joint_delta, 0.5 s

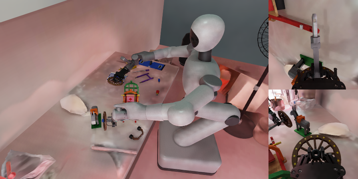R joints 53 41 -60 -69 53 2 34, 618 -77 175, 54 81 -23, 84 -53 8, 26. L joints -94 45 117 -57 29 -51 -10, 578 278 94, 33 -44 -83, -19 83 -52, 12. Camera 349 975 1016, 8 -74 -66, -99 -11 0

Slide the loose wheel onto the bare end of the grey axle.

R506506502464475414566474 L518513486493335512452488
